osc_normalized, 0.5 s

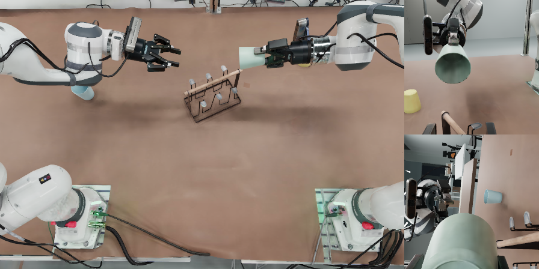R 482 -138 302, 2 98 -19, 10 -19 -98, 64. L 482 134 301, -10 -97 -22, -99 10 1, 45. Camera -45 25 1040, 32 3 -95, 0 -100 -3

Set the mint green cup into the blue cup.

[-0.046, 0.295, 0.068, 0.205, 0.006, 0.006, 0.43, -0.012, -0.319, 0.043, -0.187, 0.003, -0.004, -0.07]
